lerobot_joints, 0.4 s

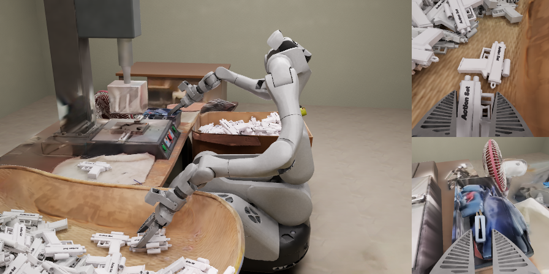R joints -77 -47 22 -108 68 -59 -26, 587 -533 90, 73 -20 -65, -26 -97 0, 35. L joints 87 41 0 -102 -64 37 30, 503 429 -128, 62 15 -77, 28 -96 3, 73. Camera 68 1716 777, 13 -93 -34, -99 -14 0
{"right_j1.pos": -77.0, "right_j2.pos": -46.8, "right_j3.pos": 22.0, "right_j4.pos": -107.8, "right_j5.pos": 67.7, "right_j6.pos": -59.4, "right_j7.pos": -25.6, "right_grip.pos": 29, "left_j1.pos": 87.1, "left_j2.pos": 41.4, "left_j3.pos": 0.1, "left_j4.pos": -102.1, "left_j5.pos": -64.3, "left_j6.pos": 36.6, "left_j7.pos": 29.9, "left_grip.pos": 61}

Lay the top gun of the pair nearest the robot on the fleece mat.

{"right_j1.pos": -76.8, "right_j2.pos": -50.4, "right_j3.pos": 25.7, "right_j4.pos": -110.5, "right_j5.pos": 77.9, "right_j6.pos": -62.8, "right_j7.pos": -32.2, "right_grip.pos": 30, "left_j1.pos": 88.0, "left_j2.pos": 42.0, "left_j3.pos": -1.8, "left_j4.pos": -104.4, "left_j5.pos": -66.3, "left_j6.pos": 38.5, "left_j7.pos": 31.4, "left_grip.pos": 44}
